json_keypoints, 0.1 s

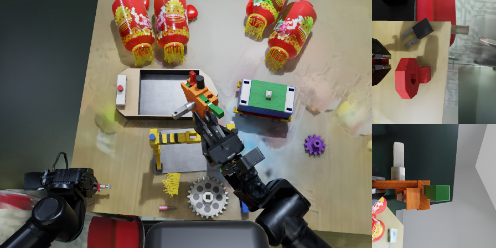R 383 -14 310, 83 55 8, 55 -82 -16, 10. L 239 294 57, 0 -9 -100, 100 -1 0, 9. Camera 155 20 1162, 24 0 -97, 0 -100 0
{"right": {"points": [283.1, -79.5, 300.2, 374.6, -1.2, 312.1, 391.3, -25.9, 307.3]}, "left": {"points": [239.8, 304.4, 176.6, 253.7, 293.7, 57.0, 225.2, 294.0, 57.1]}}

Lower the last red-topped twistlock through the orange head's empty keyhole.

{"right": {"points": [283.2, -79.6, 300.0, 377.5, -5.5, 311.1, 388.6, -21.8, 307.9]}, "left": {"points": [240.0, 304.1, 193.6, 249.9, 293.6, 74.1, 229.9, 293.8, 74.1]}}
